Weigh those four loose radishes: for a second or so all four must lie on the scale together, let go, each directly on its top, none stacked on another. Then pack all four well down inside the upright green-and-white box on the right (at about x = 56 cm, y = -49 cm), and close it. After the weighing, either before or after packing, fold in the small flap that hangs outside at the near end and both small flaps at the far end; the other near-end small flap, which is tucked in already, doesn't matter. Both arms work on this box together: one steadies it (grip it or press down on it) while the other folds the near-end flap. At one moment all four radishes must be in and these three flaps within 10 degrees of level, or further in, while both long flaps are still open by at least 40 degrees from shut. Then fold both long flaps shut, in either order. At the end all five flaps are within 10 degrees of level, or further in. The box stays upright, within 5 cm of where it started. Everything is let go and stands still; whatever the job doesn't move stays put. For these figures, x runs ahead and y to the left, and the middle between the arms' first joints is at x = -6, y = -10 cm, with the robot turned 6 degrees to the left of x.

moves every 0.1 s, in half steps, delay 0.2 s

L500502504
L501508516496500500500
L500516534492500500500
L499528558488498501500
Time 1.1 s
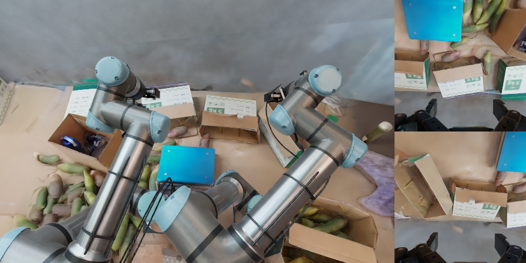C559 R580665381501586550400500502088 L445667386501588547400499502088

L495542582482498499500
L488560607478496499500
L480584629472496498500
L467608648468496496500
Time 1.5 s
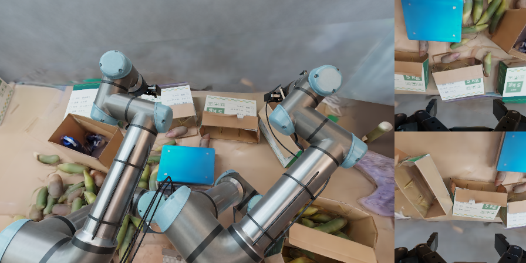C559 R580665381501586550400500502088 L445671393500591541400499502088

L452636663465494492500
L432666672463494490500
L442636634471494490500
L426660633471494488500
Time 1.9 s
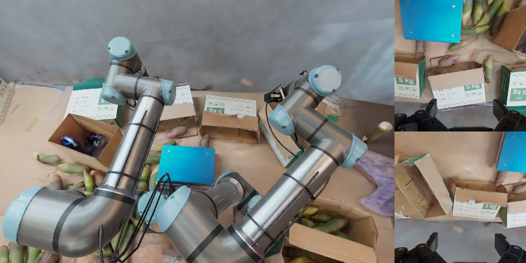C559 R580665381501586550400500502088 L441684411501596528400501500088

L408688632471492486500
L422654603477494487500
L404688604475492483500
L386718597473492482500
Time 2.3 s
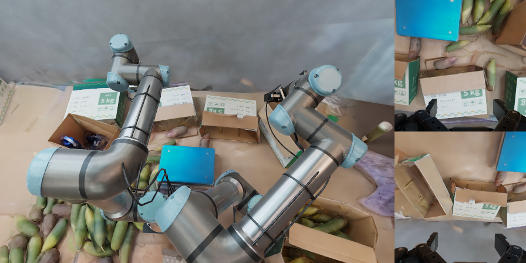C559 R580665381501586550400500502088 L432704428505599516400506497088

L406678574479492483500
L388712569477492481500
L377736557477490477500
L400692542483492483500
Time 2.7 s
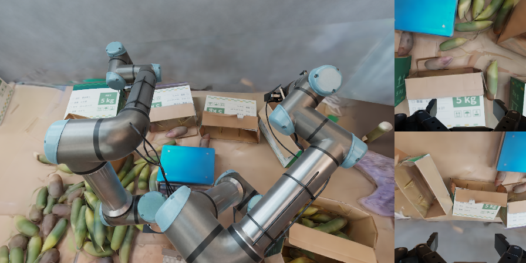C559 R580665381501586550400500502088 L420727438512599506401512492088

L390718531483490479500
L385734515483490477500
L408688507487492483500
L404702496487490481500
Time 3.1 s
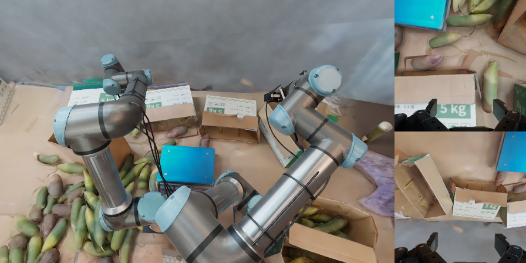C559 R580665381501586550400500502088 L407753443520598499403520487088

L405704486487490481500
L406708476489490479500
L414700471489490479500
L428672468491490483500
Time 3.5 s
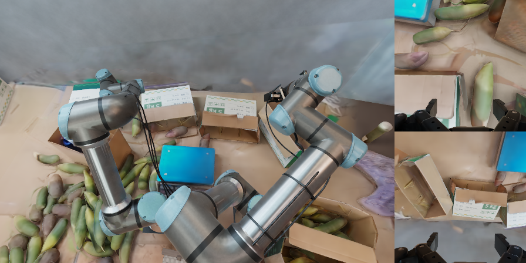C559 R580665381501586550400500502088 L397775443527596495405526483088

L448628473493492486500
L467584482498496492500
L481548489
L490524495
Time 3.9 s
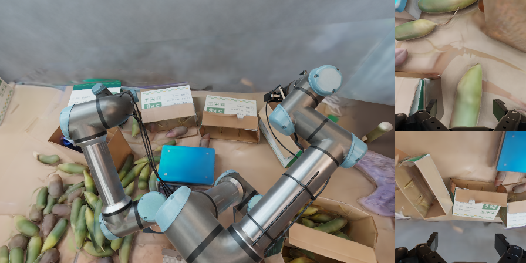C559 R580665381501586550400500502088 L387797439535593492408533477088

L494512498
L496506500
hold
hold
